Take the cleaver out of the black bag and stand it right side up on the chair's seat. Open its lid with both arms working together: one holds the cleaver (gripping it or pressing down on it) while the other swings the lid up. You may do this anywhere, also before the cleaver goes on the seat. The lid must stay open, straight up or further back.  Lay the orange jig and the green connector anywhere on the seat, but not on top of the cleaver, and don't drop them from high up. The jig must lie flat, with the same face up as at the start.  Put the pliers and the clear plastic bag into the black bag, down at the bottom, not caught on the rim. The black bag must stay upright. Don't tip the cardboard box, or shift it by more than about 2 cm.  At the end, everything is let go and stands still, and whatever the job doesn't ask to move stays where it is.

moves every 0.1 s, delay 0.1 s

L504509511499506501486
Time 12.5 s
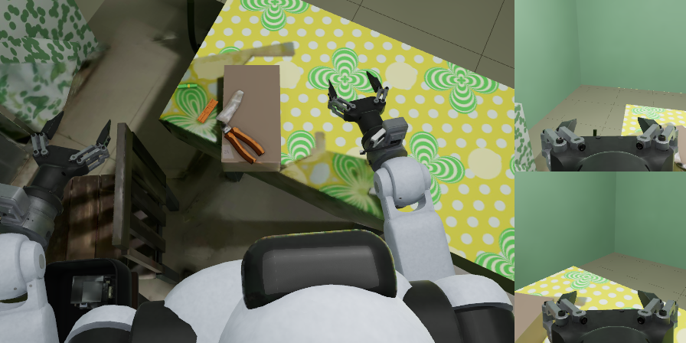C571 R550723390480521596598502520090e583720230 L419687340516526595599502483090e417696190

L509519522498511502486
L507524525497512502489e451481521
L509524525496513502482e449476524
L508527525496513503484
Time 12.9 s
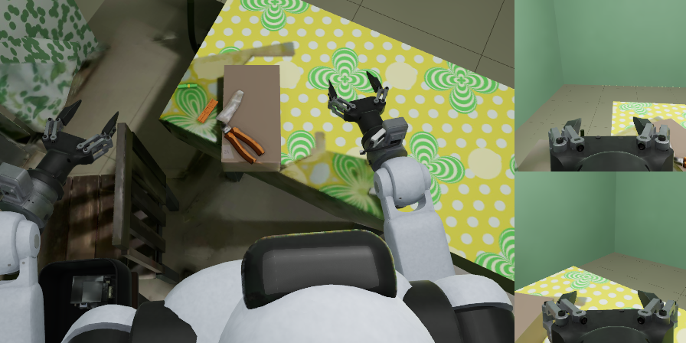C571 R550723390480521596598502520090e583720230 L422693348529529591595504469074e405692197

L508525524497512502490
L507526524496512503486e463481535
L507525525496513504488e462477540
L507526526495513506479
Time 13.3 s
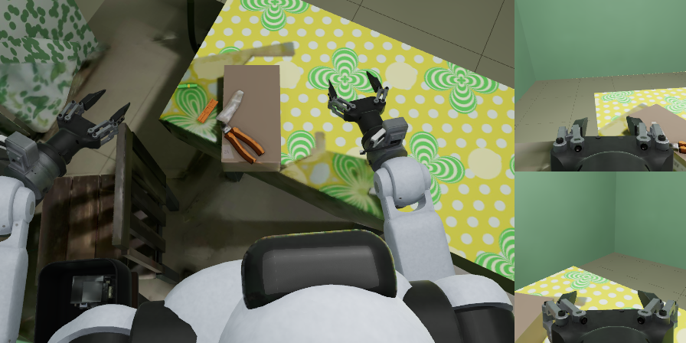C571 R550723390480521596598502520090e583720230 L426701358544534583587506451055e390685211

L507528526495513506485
L507527525495513508486
L506528525494513509493
L507526525494513510500
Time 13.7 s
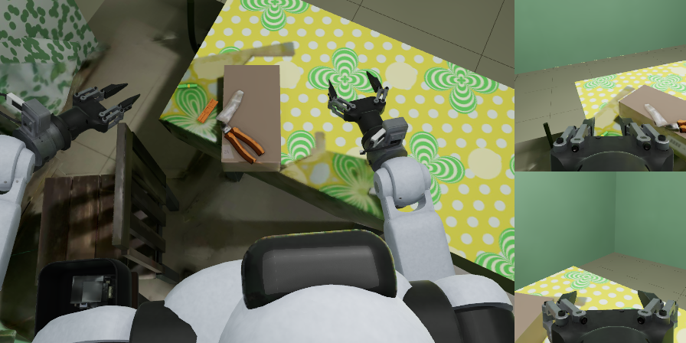C571 R550723390480521596598502520090e583720230 L430712369555544570575510435035e380679231

L506526526494513511500
L507525525493513512500
L507524525493512512500
L506523524494512513500
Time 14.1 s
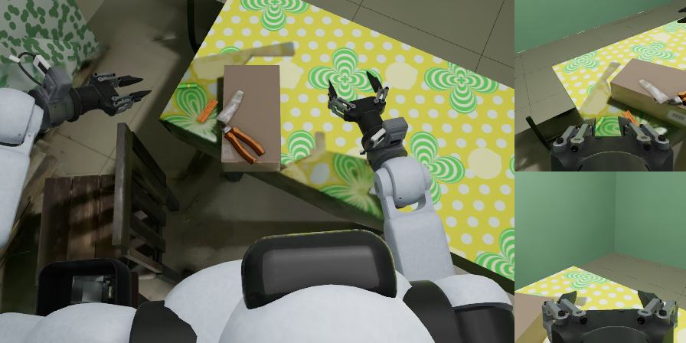C571 R550723390480521596598502520090e583720230 L433722378559560554558516420033e381680252

L506524523494512513500
L507522522494512513500
L506522522493512514500
L506522521493511514500
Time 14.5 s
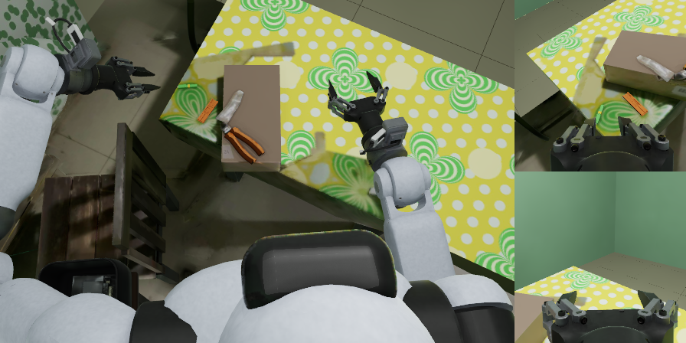C571 R550723390480521596598502520090e583720230 L436731388553576538539518410033e387679273

L506522521494511514500
L503514513496507508500
L503512511496505507500
L499515511496506509500
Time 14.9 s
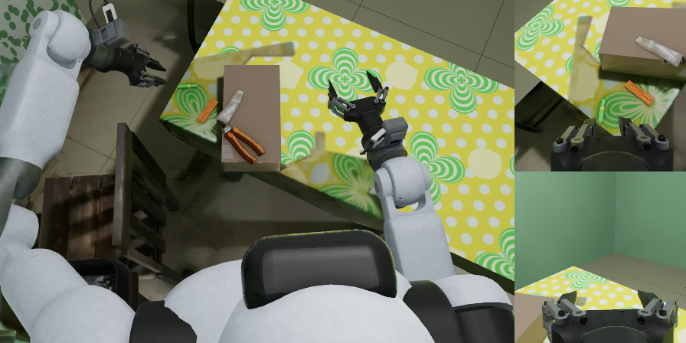C571 R550723390480521596598502520090e583720230 L439738395544586526523517404033e395676290

L506513512496508508500e516485530
L501508507497504505500e508486518
L497508506498502505500
L499509505498503505500
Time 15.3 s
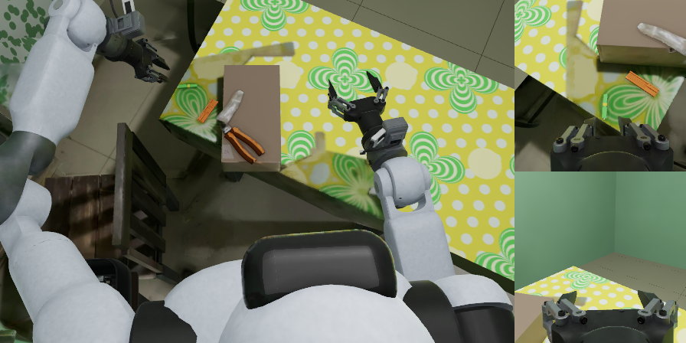C571 R550723390480521596598502520090e583720230 L440742399538591519514515402033e401672299

L503508505498504504500
L501506505498503503500
L499506504498503504500e507489512
L500506505498503504500e507488513
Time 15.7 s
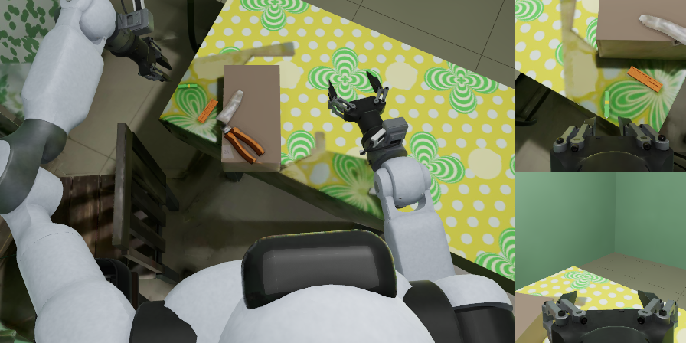C571 R550723390480521596598502520090e583720230 L441744401534593515509513401033e405671304

L499506505499503504500
L500505503499501503500
L499502501
hold
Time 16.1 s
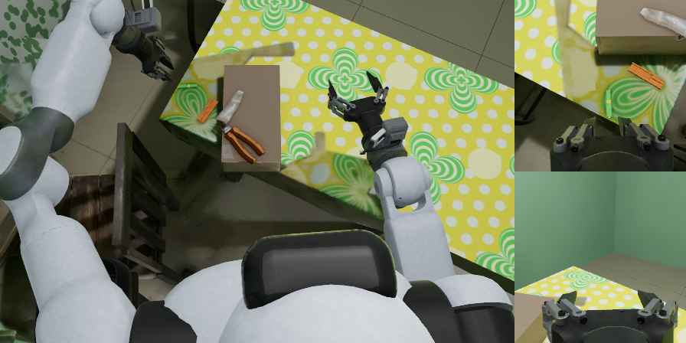C571 R550723390480521596598502520090e583720230 L442746403530595513505512401033e408668307

hold
L498501500
L498501500
hold
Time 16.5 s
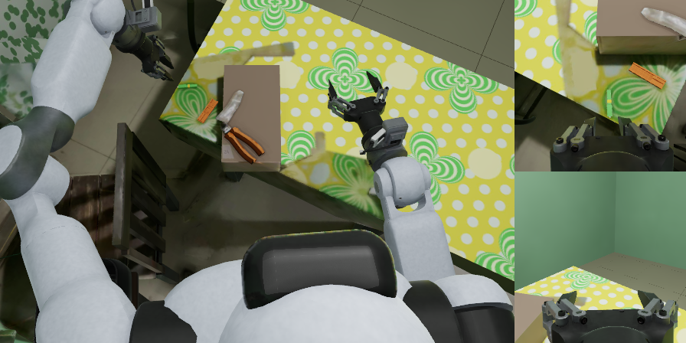C571 R550723390480521596598502520090e583720230 L442746403530595513505512401033e408668308

hold
hold
L509512499498500502500
L516522500497500503500
L520524500497501503500
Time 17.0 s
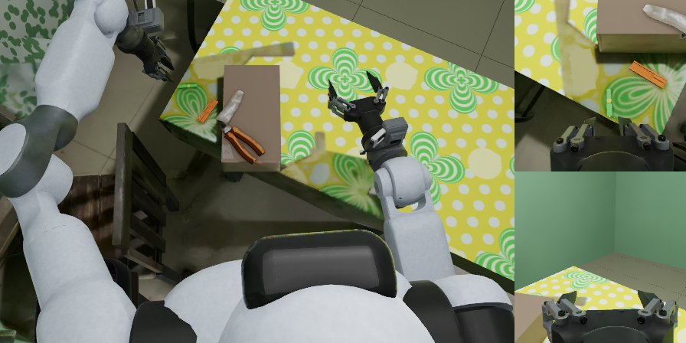C571 R550723390480521596598502520090e583720230 L444749403528595511505510401033e410668309

L512520499497500503500
L504512499498499502500
L502511500
L501512500
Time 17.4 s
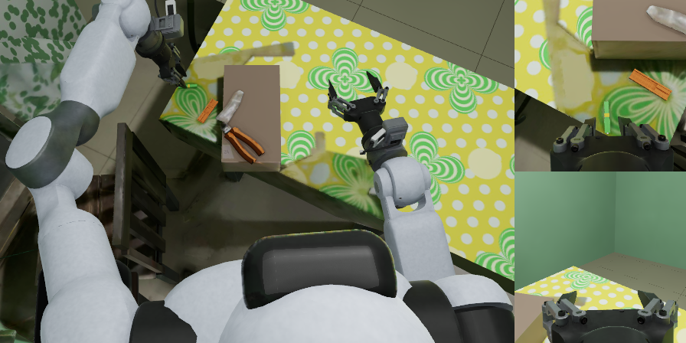C571 R550723390480521596598502520090e583720230 L449755403525596508504508400033e417670312

L503513499e504498503
L502510499e504497504
L499508500
L501507501
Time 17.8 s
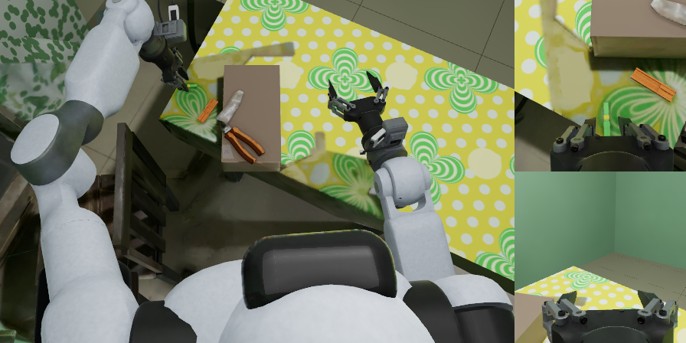C571 R550723390480521596598502520090e583720230 L450759403525597508505507400033e418670313

L503508500
L502509500
L501506499
L500505499
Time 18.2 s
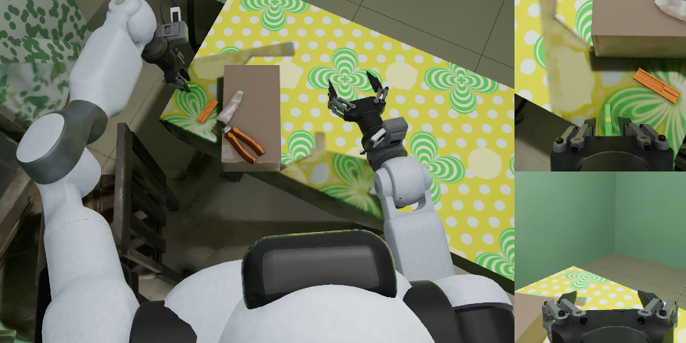C571 R550723390480521596598502520090e583720230 L450761403525596508504508400033e420670313

L500505498
L500505498
L500505498
L500505498
L500505498
L500505498
L500505498
L500505498
L500505498
L500505498
L500505498
L500505498
L500505498
L500502498499500501492
L500500497499500501492
L500501498500500501469
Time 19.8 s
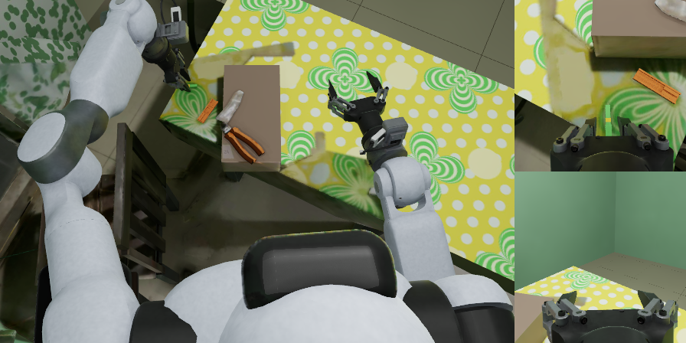C571 R550723390480521596598502520090e583720230 L451761403525597508504507400029e420670313

L499501499500500500473
L498501499500499500485
L499501499500499500494
L499501499500500500494
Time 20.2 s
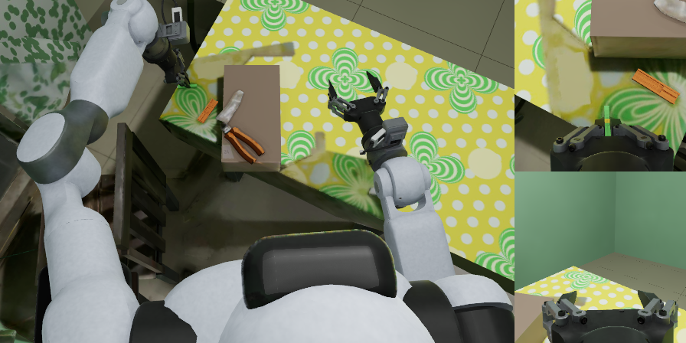C571 R550723390480521596598502520090e583720230 L451761403524597508504507400008e420670313

L500501500500500500494
L500490500
L499479500
L499466501
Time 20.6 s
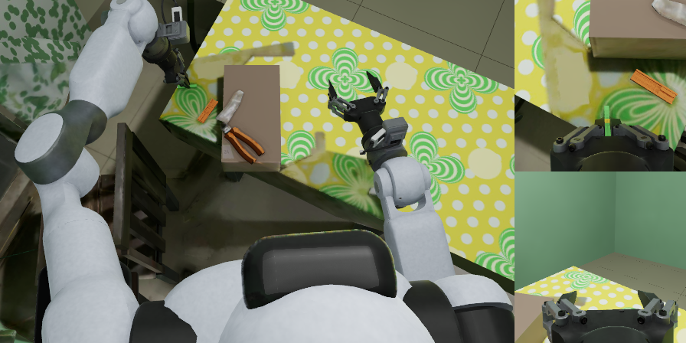C571 R550723390480521596598502520090e583720230 L451759402524597507505507400008e419669313

L500460501
L502473502
L502490502
hold
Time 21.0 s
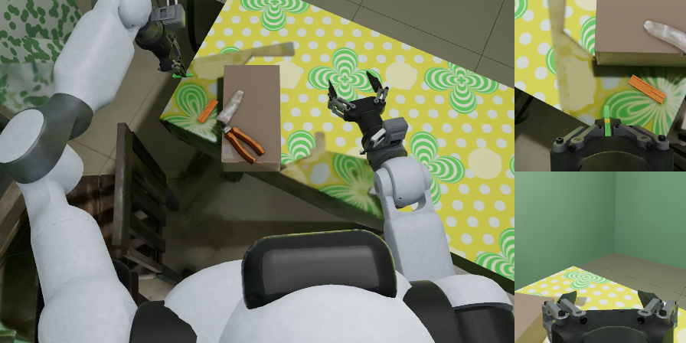C571 R550723390480521596598502520090e583720230 L450747403524597508504507400008e414665313

hold
hold
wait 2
L486482492499496499494
L471465485499493499494
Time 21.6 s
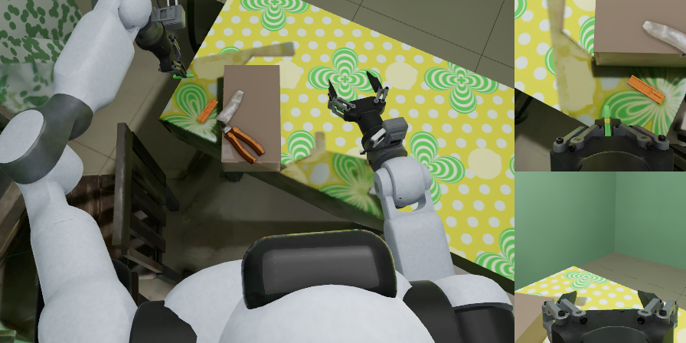C571 R550723390480521596598502520090e583720230 L450747402524597507505506400008e412665311

L460456484501492500494
L466456483501493499494
L472466483501494499494
L474476485501494500494e473479479
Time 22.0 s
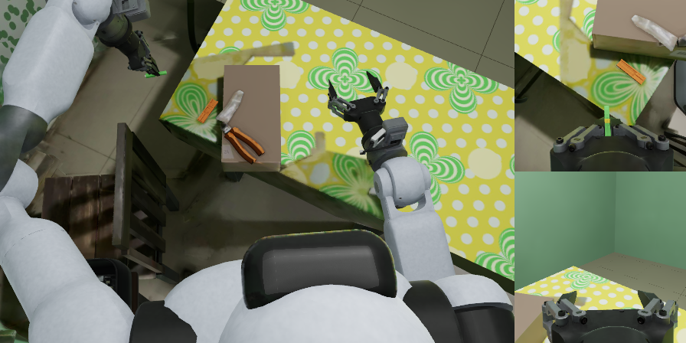C571 R550723390480521596598502520090e583720230 L435731395524597510517505402008e398659303

L476482484500495500494e477478481
L471488483500495501494
L470492481500495500494
L471495480500495500494
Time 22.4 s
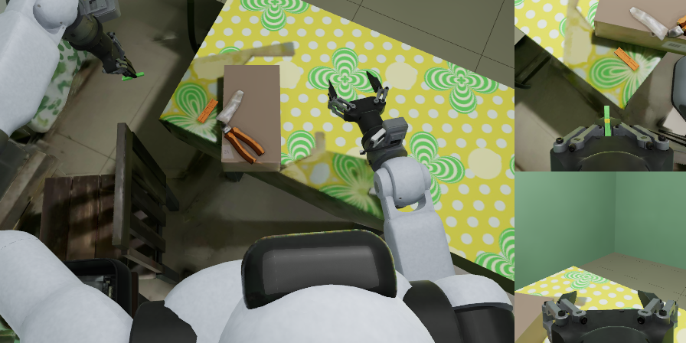C571 R550723390480521596598502520090e583720230 L424725388524596512526505403008e388653294

L472498479501495500494
L472501479501495500494e482489473
L472503479500494501494e484487474
L470504478500494502494
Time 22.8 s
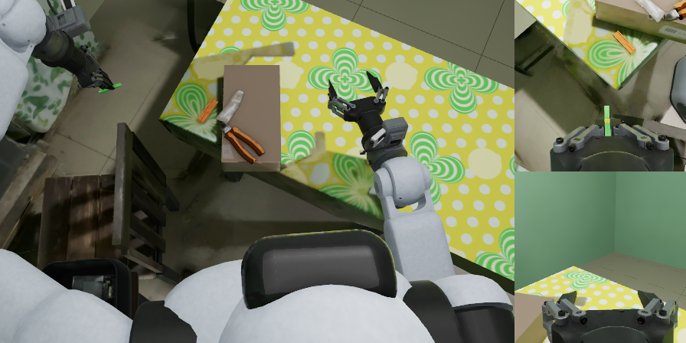C571 R550723390480521596598502520090e583720230 L412724380523596514534506406008e381651283

L472505478500495500494
L471506478500495500494
L472508480501494501494
L474512480501493501494
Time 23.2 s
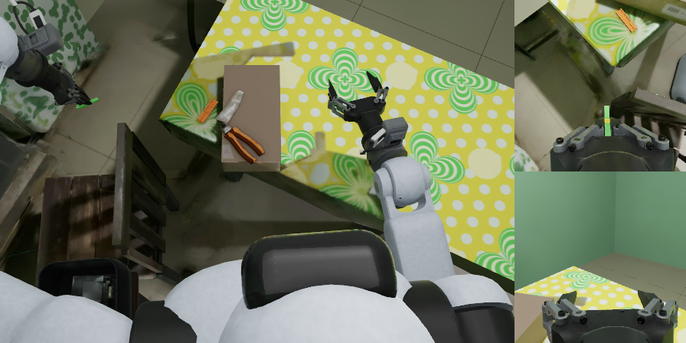C571 R550723390480521596598502520090e583720230 L399726371521596516541506409008e375649273

L477519480500493501494
L479523482500493501494
L484528485500493501494
L487532487500492502494
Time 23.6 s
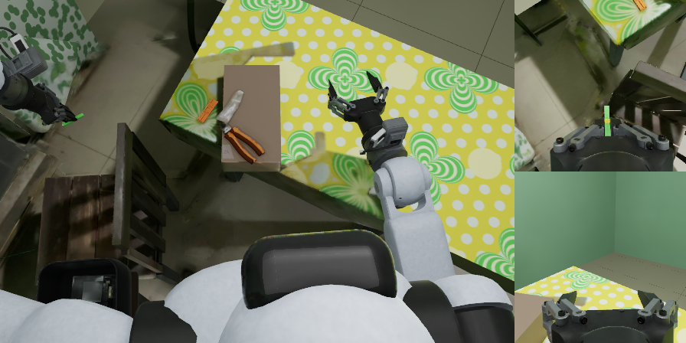C571 R550723390480521596598502520090e583720230 L390734364518596520551508414008e372649264

L491531488500493502494
L494532490500494502494
L495535492500494502494
L497537492500494502494
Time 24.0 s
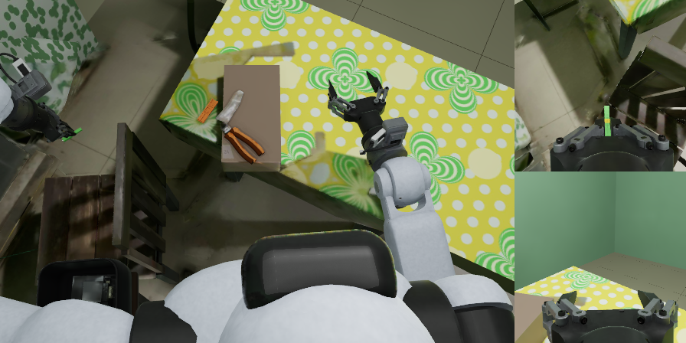C571 R550723390480521596598502520090e583720230 L386746360513597522559511420008e372651261

L498537492500494502494
L497538492500494502494
L497538492500494502494
L497538492500493502494
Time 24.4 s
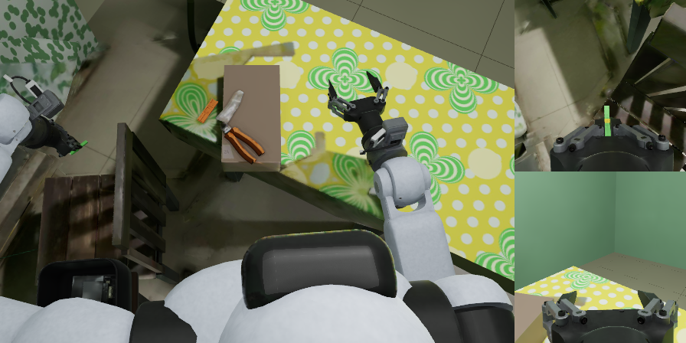C571 R550723390480521596598502520090e583720230 L385761357508597524566513426008e373655261

L496537493500493502494
L497537493500494502494
L496536493500494502494
L496537493500493502494
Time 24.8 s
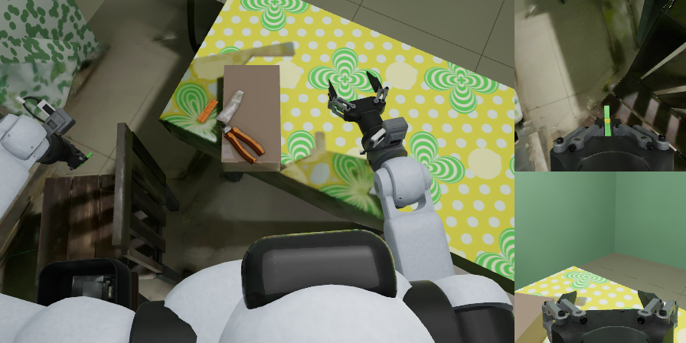C571 R550723390480521596598502520090e583720230 L384776355503597526572516433008e374661262

L496537494500493502494
L496537493500494502494
L496537493500493502494
L496536493500493502494
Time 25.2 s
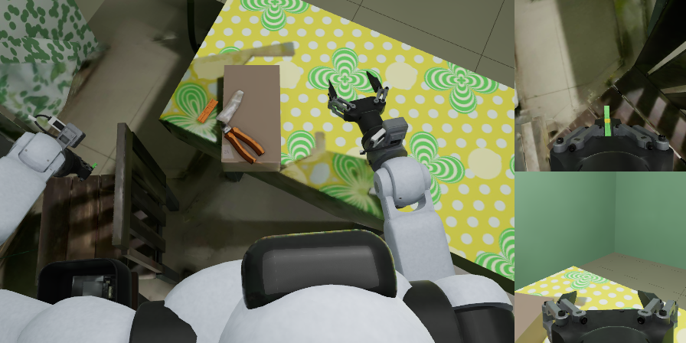C571 R550723390480521596598502520090e583720230 L383790352498596526578518440008e377669263

L496537494501494502494
L495537494501493502494
L495537492500493502494
L496536494500494502494
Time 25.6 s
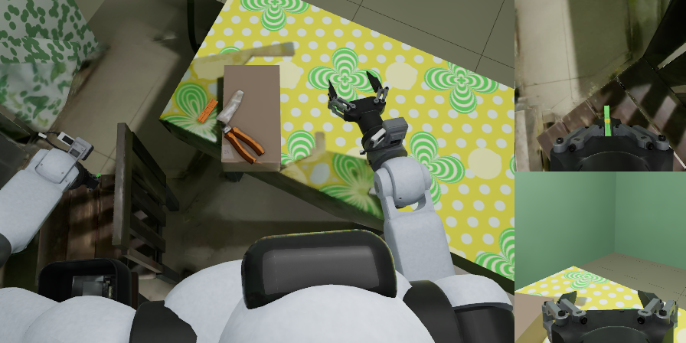C571 R550723390480521596598502520090e583720230 L381805350492596527583521448008e382677265

L496537494500494502494
L496537494500494502494
L498537494500495502494
L499537494500496502494
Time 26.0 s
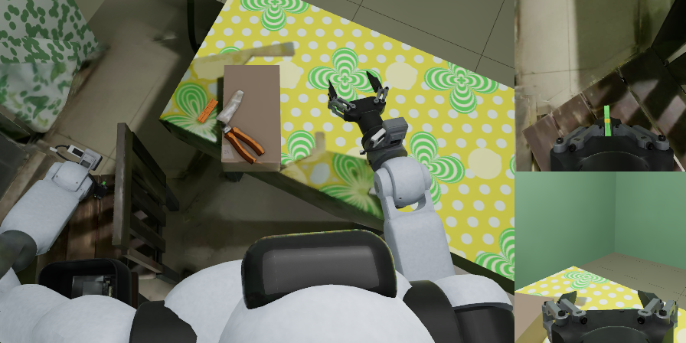C571 R550723390480521596598502520090e583720230 L381820348488596526586523455008e389687268

L499535494500496502494
L498522496500497501494
L498517497
L498517498500499501494e514509510
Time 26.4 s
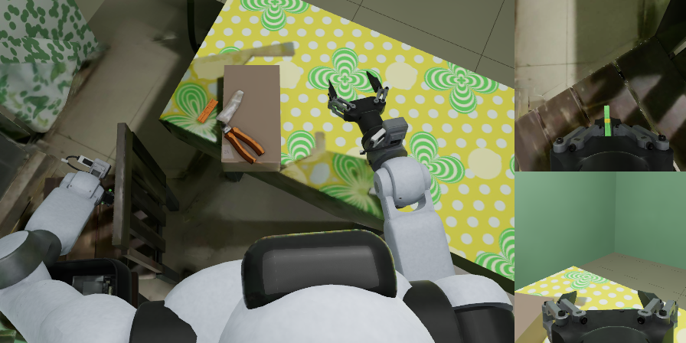C571 R550723390480521596598502520090e583720230 L382831346486596526588524459008e398695271

L501519497
L500515499500499502494
L498511499
L499509499
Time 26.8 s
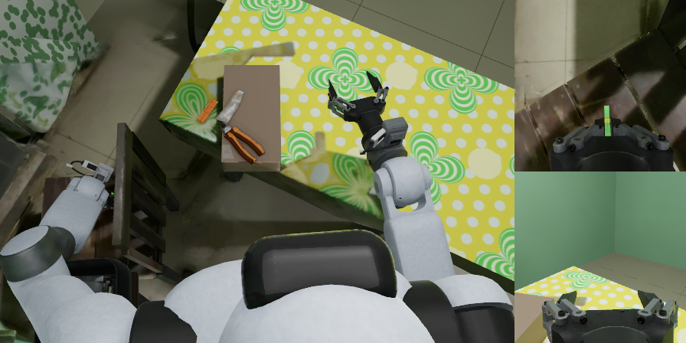C571 R550723390480521596598502520090e583720230 L382838345484595526588525460008e403698274

L499508498
L499508498
L500507499
L501506500
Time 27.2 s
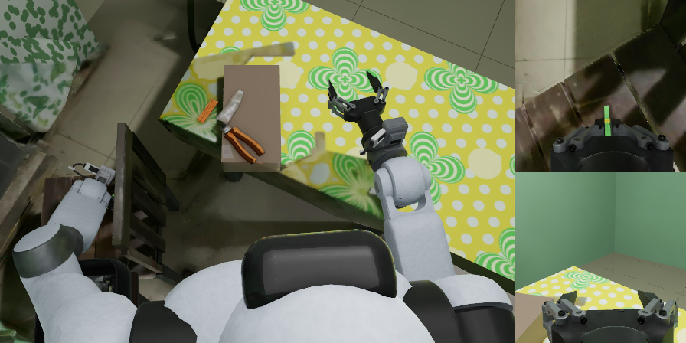C571 R550723390480521596598502520090e583720230 L382841345484595526588526460008e407701276

L499505500
L499502501500500500514
L499499501500500500514
L499499502500500501511
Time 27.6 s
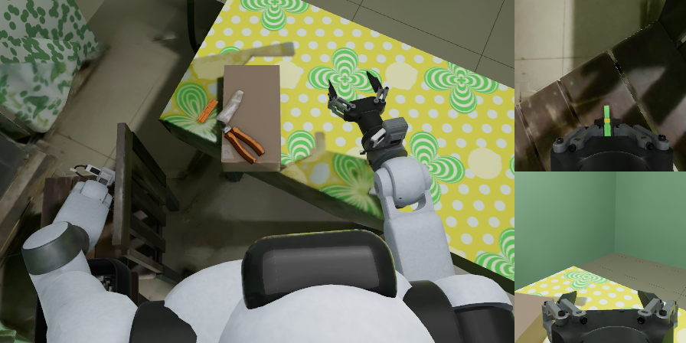C571 R550723390480521596598502520090e583720230 L382843344484595525588525460013e410702277

hold
hold
hold
hold
hold
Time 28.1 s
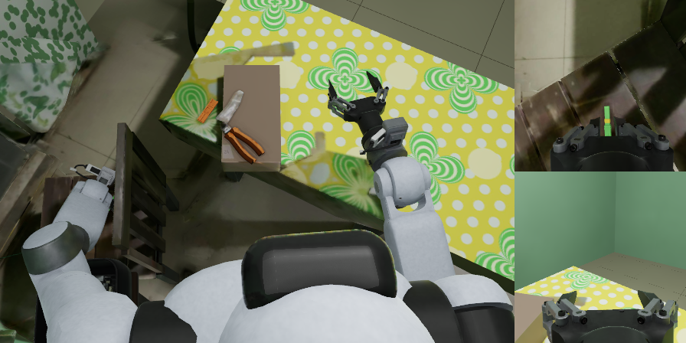C571 R550723390480521596598502520090e583720230 L382842344483595525588526461020e409701277

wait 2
L499485502
L497470504
Re514496503 L498462507502501498500
Re518495503 L504475506502501498500
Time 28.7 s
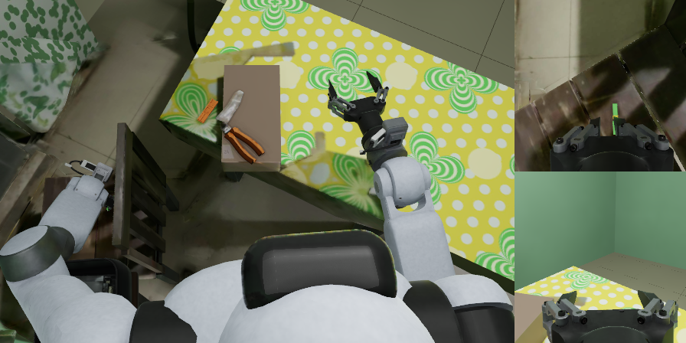C571 R550723390480521596598502520090e584719230 L380835345482595525588527461020e401697273

L506476503501502498500
L505470501500503498500
L498462503
Re511496503 L501474505501502499500
